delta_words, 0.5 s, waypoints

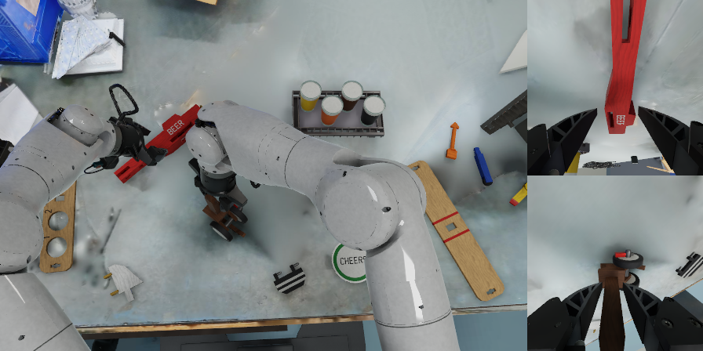R -108 922 270, -10 97 -21, 77 -5 -63, 33. L -265 962 438, 36 87 34, -70 0 72, 75. Camera 1026, 0 94 34, 100 0 0

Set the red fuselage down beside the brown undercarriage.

R right 4 up 36 away 9 tipaway 0 open 1 L right 0 open 1
